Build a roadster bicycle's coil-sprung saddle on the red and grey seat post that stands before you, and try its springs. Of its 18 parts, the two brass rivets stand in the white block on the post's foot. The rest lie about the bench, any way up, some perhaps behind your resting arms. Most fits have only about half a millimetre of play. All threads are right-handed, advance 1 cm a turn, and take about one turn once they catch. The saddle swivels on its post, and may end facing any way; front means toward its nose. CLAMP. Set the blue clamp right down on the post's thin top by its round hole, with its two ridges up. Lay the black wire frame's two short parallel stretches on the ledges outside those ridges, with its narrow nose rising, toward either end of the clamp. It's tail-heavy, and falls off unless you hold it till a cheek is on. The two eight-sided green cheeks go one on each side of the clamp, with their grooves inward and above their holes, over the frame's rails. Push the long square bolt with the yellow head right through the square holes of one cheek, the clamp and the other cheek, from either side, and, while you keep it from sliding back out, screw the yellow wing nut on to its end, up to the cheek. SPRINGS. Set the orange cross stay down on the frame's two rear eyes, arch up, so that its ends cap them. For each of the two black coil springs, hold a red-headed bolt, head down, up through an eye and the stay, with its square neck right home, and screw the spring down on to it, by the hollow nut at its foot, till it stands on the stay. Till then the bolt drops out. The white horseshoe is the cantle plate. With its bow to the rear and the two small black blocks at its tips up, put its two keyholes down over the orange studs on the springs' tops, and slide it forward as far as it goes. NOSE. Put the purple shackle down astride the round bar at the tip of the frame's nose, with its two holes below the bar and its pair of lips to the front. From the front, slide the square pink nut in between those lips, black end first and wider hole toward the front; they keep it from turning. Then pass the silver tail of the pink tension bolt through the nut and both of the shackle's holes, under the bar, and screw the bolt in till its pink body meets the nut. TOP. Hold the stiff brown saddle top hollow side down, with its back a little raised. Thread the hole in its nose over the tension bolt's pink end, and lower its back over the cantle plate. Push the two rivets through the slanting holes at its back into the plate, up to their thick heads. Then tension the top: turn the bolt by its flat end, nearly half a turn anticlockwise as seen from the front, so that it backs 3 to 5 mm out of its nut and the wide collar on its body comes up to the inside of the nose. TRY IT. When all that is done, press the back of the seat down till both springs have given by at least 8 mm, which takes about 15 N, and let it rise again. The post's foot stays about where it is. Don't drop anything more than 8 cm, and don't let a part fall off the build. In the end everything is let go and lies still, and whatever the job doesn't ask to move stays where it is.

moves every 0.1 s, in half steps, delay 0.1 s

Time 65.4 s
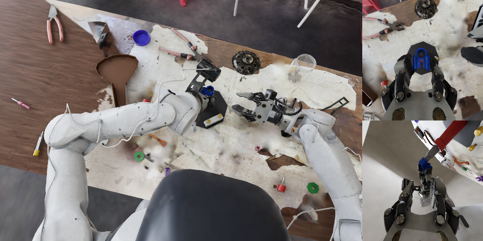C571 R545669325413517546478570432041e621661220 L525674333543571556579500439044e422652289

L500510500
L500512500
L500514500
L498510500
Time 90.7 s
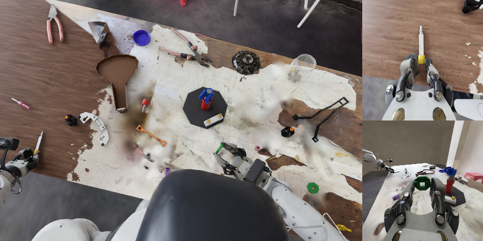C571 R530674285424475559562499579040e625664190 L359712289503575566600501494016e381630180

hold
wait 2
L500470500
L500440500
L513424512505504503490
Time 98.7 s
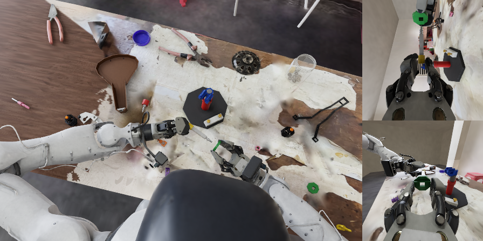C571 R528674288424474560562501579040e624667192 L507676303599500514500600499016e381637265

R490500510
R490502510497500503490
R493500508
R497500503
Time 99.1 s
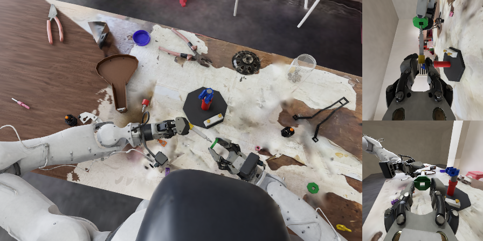C571 R526674290424474560562504579040e623669193 L507676303599500514500600500016e381637265

hold
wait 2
R498502502500500498490
R498500502497500497490
R498500502
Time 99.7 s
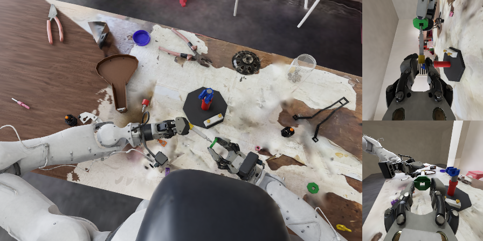C571 R526674290424475560562504579040e622670193 L507676303599500514500600500016e381637265

hold
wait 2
R495498503
R491498508
R491498508
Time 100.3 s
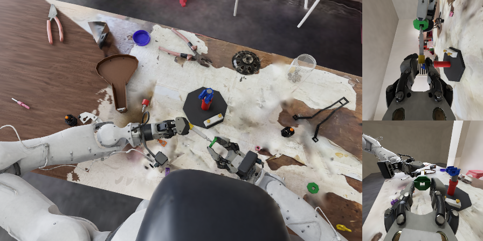C571 R525674291424476560561504579040e622670194 L507676303599500514500600500015e381637265

R491500508
R490502510
R490502508
R491502508
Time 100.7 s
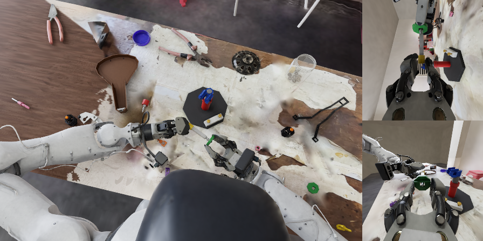C571 R523674292424476560562504579040e621672196 L507676303599500514500600500015e381637265

R490502508
R491502508
R490502508
R490502508
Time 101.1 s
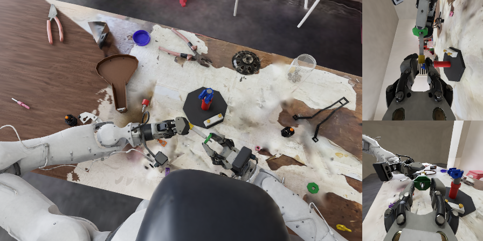C571 R521674294424476560562504579040e620674197 L507676303599500514500600500015e381637265

R491502508
R491502508
R490502508
R490502508
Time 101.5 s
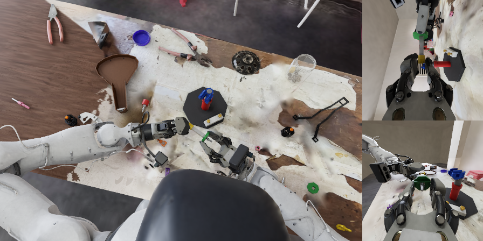C571 R519674295424476560562504579040e619676199 L507676303599500514500600500015e381637265

R490502508
R490502508
R491502508
R491502508
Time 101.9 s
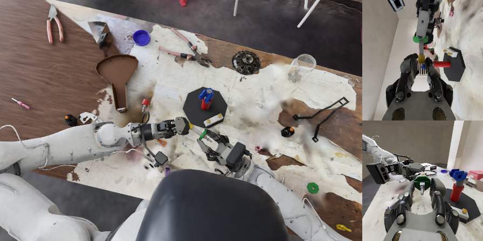C571 R517674297424476560562504579040e618678201 L507676303599500514500600500015e381637265

R490502508
R490502508
R490502508
R490502508
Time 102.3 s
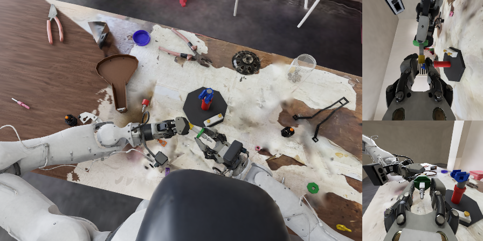C571 R515674298424476560562504579040e616680202 L507676303599500514500600500015e381637265

R491502508
R491502508
R490502508
R490502508
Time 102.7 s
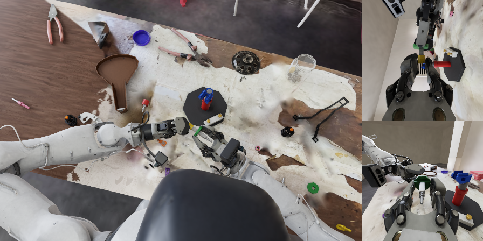C571 R513674300424476560562504579040e615681204 L507676303599500514500600500015e381637265

R495502505
hold
hold
hold
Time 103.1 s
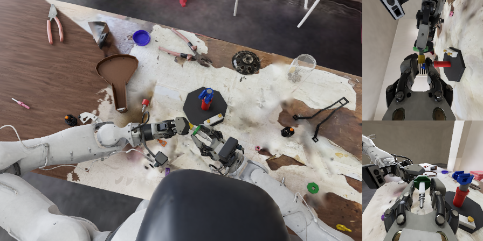C571 R512674301424476560562504579040e614682205 L507676303599500514500600500015e381637265

R500502500500500500515
R500502500500500500515
R500502500500500500513
hold
hold
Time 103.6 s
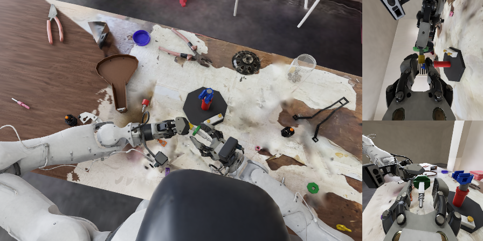C571 R512674301424476561562504579054e614682205 L507676303599500514500600500015e381637265

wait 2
R512500489
R523498483
R525498482
R514498489
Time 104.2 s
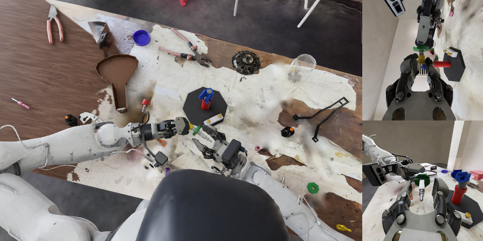C571 R515674299424476560562504579054e616680203 L507676303599500514500600500015e381637265

R510498490
R512496489
R514496491
R512498491
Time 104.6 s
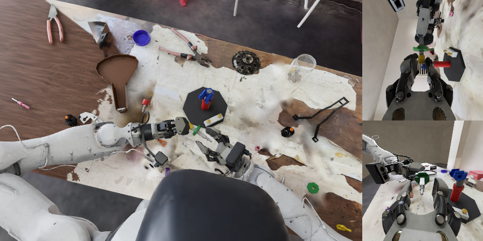C571 R518674297424476560562504579054e618678200 L507676303599500514500600500015e381637265

R512498489
R512498489
R509498494
R503498497
